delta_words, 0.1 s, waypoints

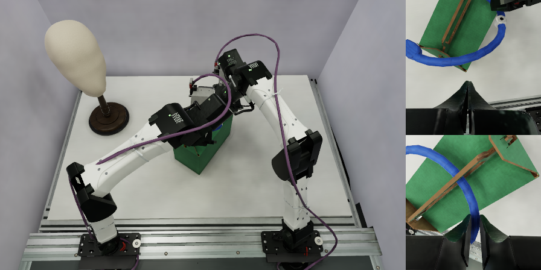R 65 735 538, -31 91 27, 93 25 26, 12. L -2 668 412, 10 75 66, 99 -4 -11, 0. Camera 952, 1 85 53, 100 -1 0

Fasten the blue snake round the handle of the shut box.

R left 2 down 2 away 1 tipnear 1 ccw 1 close 12 L left 8 down 7 away 3 tipnear 1 tipleft 2
